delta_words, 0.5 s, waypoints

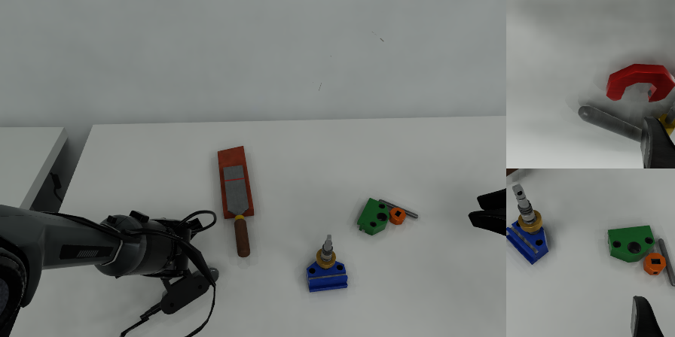R 281 419 294, -59 64 49, 63 0 77, 27. L -192 564 337, -33 82 47, -82 -1 -57, 15. Camera 580, -4 74 67, 100 5 0

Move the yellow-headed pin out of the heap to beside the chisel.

R right 0 tipaway 0 close 1 L right 2 down 1 away 2 tipaway 0 close 15
